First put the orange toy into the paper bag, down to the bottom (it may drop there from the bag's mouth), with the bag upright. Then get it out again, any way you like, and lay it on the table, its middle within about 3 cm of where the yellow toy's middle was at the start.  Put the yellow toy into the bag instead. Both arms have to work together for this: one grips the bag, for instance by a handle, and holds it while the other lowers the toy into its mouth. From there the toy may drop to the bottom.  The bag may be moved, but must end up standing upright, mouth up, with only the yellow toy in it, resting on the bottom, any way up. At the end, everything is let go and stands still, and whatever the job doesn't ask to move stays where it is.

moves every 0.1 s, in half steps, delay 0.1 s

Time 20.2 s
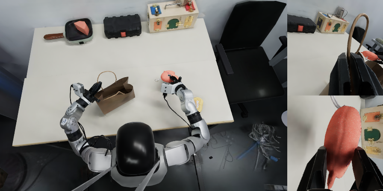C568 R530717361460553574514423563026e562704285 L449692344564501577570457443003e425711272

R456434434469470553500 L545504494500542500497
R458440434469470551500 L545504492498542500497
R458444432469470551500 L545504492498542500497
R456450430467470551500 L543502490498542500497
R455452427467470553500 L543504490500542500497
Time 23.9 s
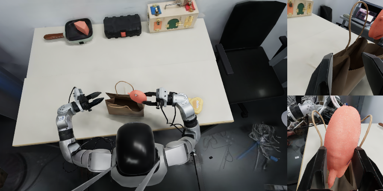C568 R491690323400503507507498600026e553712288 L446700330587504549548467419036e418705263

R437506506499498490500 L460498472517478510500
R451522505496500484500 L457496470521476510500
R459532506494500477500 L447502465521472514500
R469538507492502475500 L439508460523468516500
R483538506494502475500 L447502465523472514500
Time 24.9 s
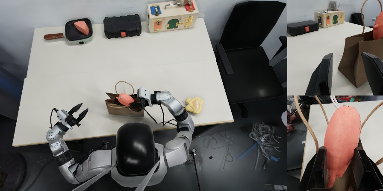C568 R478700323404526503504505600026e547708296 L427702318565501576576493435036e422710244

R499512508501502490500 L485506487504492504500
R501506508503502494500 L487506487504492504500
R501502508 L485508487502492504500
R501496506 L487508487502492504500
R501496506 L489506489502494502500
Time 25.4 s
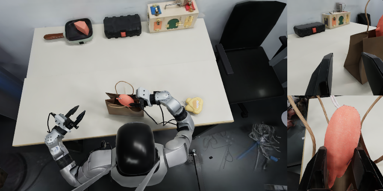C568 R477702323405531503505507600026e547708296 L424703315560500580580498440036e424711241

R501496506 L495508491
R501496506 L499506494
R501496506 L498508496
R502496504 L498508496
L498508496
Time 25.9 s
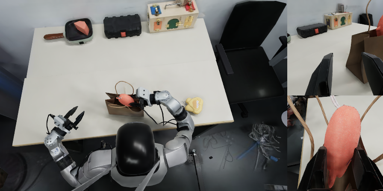C568 R478702324405531504506506600026e547708297 L423703315559499581581499441036e424711241

L498506498
L500504498
hold
hold
hold
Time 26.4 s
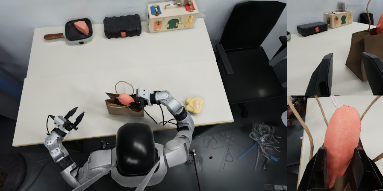C568 R478702324405531504506505600026e547708297 L423703314558500581581498442036e425711240

hold
R500500500500500500514
R500500500500500500512
R500500500500500500506
hold
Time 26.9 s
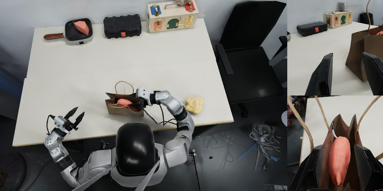C568 R478702324405531504506505600038e547708297 L423703314558500581581499442036e425711240

hold
hold
hold
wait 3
R528498501502502504500
R558496501501502508500
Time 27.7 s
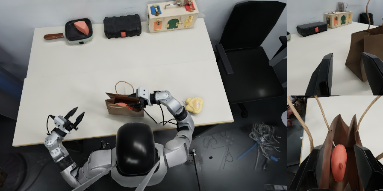C568 R478702324405531504506505600038e548708296 L423703314558500581581499442036e425711240

R558494501503502508500
R558492505505498513507
R565498510504496516507
R553502511503498512500
R542512524503492512500
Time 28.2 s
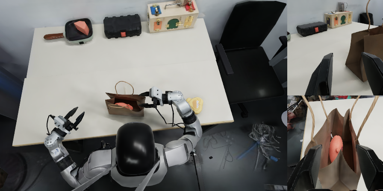C568 R493702326403523505506504600044e555709289 L423703314558500581581499442036e425711240

R537524536501484512500
R527546535499486510500
R512556521499490506500
R501542506
R490534501
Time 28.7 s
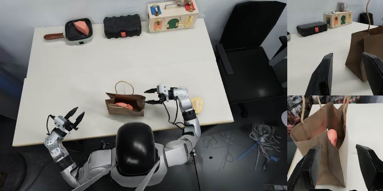C568 R498709332401517498498503600044e553710289 L423703314558500581581499442036e425711240

R480528498
R478524496e500502498
R480518498e504498500
R480508494
R478502496
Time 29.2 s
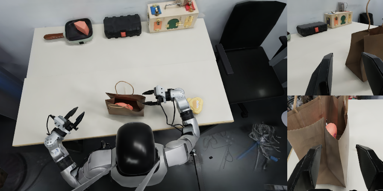C568 R495714332402519497498503600044e552711289 L423703314558500581581499442036e425711240

R478498496
R480496494
R486498495
R492498495
R495498491500498502488
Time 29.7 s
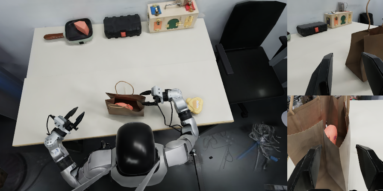C568 R492714331402518497498503600044e551711289 L423703314558500581581499442036e425711240

R497496488500498502488
R497496488500498502460
R497498492498500502466
R499498494498500502469
R498498496498500502469
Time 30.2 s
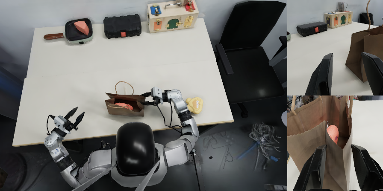C568 R491714330402518497497502600031e552711289 L423703314558500581581499442036e425711240

R498498496498500502469
R498498496
R498498496
R500496498
R500498498
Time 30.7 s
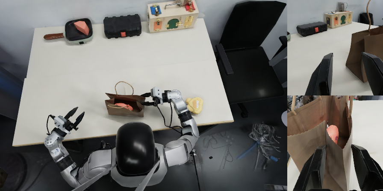C568 R491714330402517497498503600031e552712289 L423703314558500581581499442036e425711240

hold
hold
hold
hold
R504476502504502500490
R508452503506502499490
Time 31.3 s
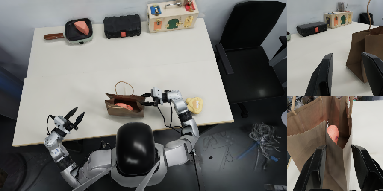C568 R491713330402517497498503600031e553711288 L423703314558500581581499442036e425711240

R533454511525512494490
R555466517543522490490
R570482523556530485490
R572486529562532480490
R574490529562532478490
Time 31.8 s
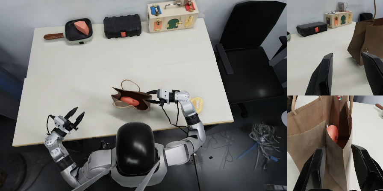C568 R502708333404523518512475596031e559709282 L423703314558500581581499442036e425711240

R576492529561532474490
R576498529559532469490
R576500529558532465490
R578506529554534463490
R580512528552534461490
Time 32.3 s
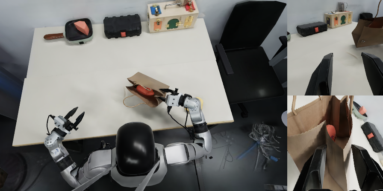C568 R518708338418529550522436573031e564709272 L423703314558500581581499442036e425711240

R580518528548534456490
R578524525546534454490
R580526528541536452490
R582526526539536449490
R582516526535538447490
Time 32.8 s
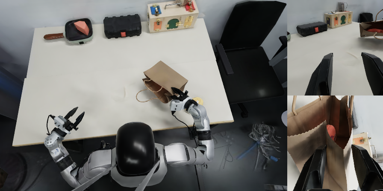C568 R534713343444531577511411543031e565710264 L423703314558500581581499442036e425711240

R582510524533538445490
R578498521530536443490
R580494522528536442490
R567488516523530446490
R553486513519524450490
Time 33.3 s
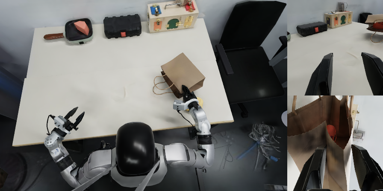C568 R548713347473528592485404525031e565710261 L423703314558500581581499442036e425711240

R535480507515516451490
R522476504512510453490
R512476501510504453490
R510478499508504453490
R510482499508504453490
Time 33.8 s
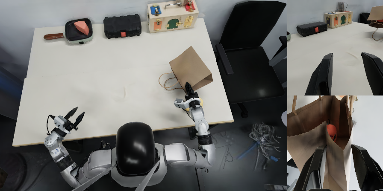C568 R553708349489524597453413516031e566708261 L423703314558500581581499442036e425711240

R510482499508504453490
R510486499508502453490
R510488499508502453490
R510492499508504453490
R510494499508504453490
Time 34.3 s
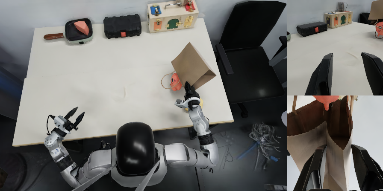C568 R553704349495520598430429511031e568706261 L423703314558500581581499442036e425711240

R510498499507504467490
R510502499504504480490
R510502499501504492490
R510502499
R510504499
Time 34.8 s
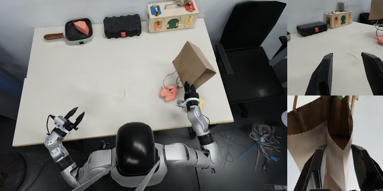C568 R553704349498517598420441509030e568705261 L423703314558500581581499442036e425711240

R510502499
R508502499
R508502501
R506502501
R504502500
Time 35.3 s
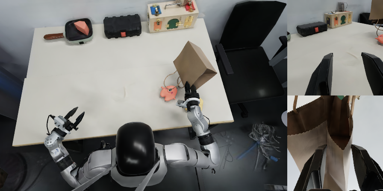C568 R554704349499517599419442510030e569704261 L423703314558500581581499442036e425711240

hold
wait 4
R514478503
R528452505
R516436503496496520490
R496434500492494539490
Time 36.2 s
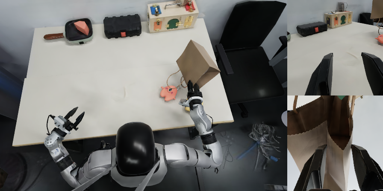C568 R558699349501519598418443512030e570701262 L423703314558500581581499442036e425711240

R465464493487492557490
R441492486482490565490
R425512483481490571490
R419518484479488570490
R419516484478488568490
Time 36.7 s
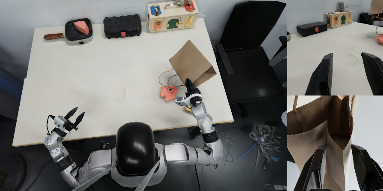C568 R548697347486529595450415519030e570702265 L423703314558500581581499442036e425711240

R421512483476486566490
R421506483474484566490
R423502481472484566490
R425494481470482563490
R427492481468480561490
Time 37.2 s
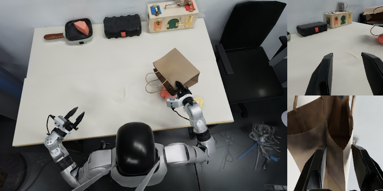C568 R535698345466535587488406532030e566708269 L423703314558500581581499442036e425711240

R427490481464478559490
R425490481462476559490
R424488479459476556490
R424488479457476554490
R426490477455474552490
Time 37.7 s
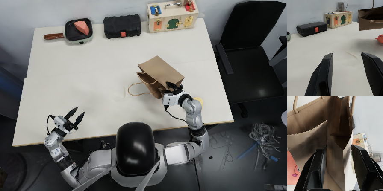C568 R521696342440535572520420556030e561710277 L423703314558500581581499442036e425711240

R424492475453472550490
R426496477450472545490
R426502477446472543490
R424512477444470539490
R424518475442468535490
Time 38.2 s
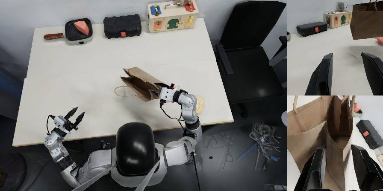C568 R507694338418531548531454583030e554711287 L423703314558500581581499442036e425711240

R424524475443468531490
R422528475443466529490
R434548476454470524490
R446564479464476519490
R463566485483484510490
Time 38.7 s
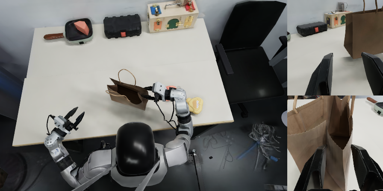C568 R493704334405524518519501598030e546714290 L423703314558500581581499442036e425711240

R475556490495490506490
R485540493504492502490
R487528493504494500490
R486510495504494500490
R485502493
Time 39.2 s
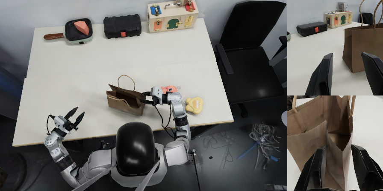C568 R492714333404522515516503599030e544718286 L423703314558500581581499442036e425711240

R484498495
R486498495
R487498493
R487498493
R488498495
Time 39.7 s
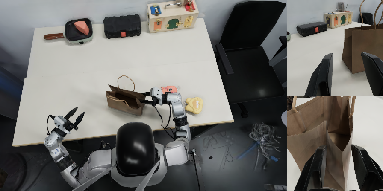C568 R491714333404522514515503599030e544718285 L423703314558500581581499442036e425711240

R488498495
R492498495
R496498498
R496498498
hold
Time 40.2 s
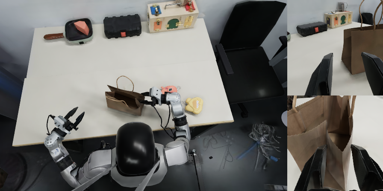C568 R490714333403522513514503599030e544718286 L423703314558500581581499442036e425711240

hold
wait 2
R502498504500500500514
R501500508500500500514
R501500508500500500512
R503498506
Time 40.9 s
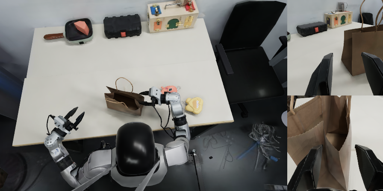C568 R490714333403523512514505599043e545718286 L423703314558500581581499442036e425711240

R526488498 L514494499502506500500
R551480493 L530488499504514498500
R587474490509504495528 L556480501507522495500
R608468488515506489528 L572476505507526493500
R602482487529514475516e579468455 L581476514505524494500
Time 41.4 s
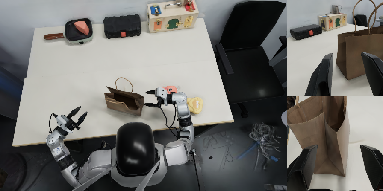C568 R503713331405528515516502599069e551716282 L430701314566496575575499434036e425712241

R586494486538520463500e572470440 L580480522502518496500
R570500484544520456500 L574486523502514496500
R567500488548522454500 L564490520502510496500
R573504493549524448500 L549492517500506498500
R577504493549524446500 L539494514
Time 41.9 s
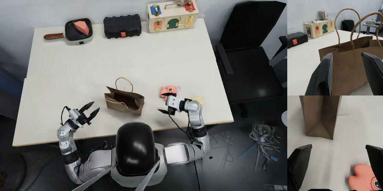C568 R518715327419548534524474593071e562711270 L444698319572494569569499427036e425713244

R579502495549524444500 L523496508
R579502495549524444500 L514498503
R579502495549524444500 L506500501
R579502493549524444500 L504498500
R581502492549524444500
